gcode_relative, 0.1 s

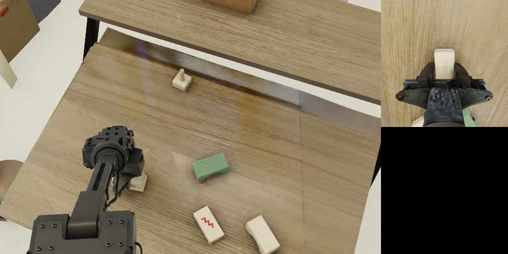R 258 120 32, 0 0 -100, 99 15 0, 32. Camera 4 -102 847, 42 16 -89, 36 -93 0

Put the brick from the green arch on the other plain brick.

G91 G1 X-0.8 Y0.1 Z-0.3 A-0.2 B-0.2 C0.4 S39.5
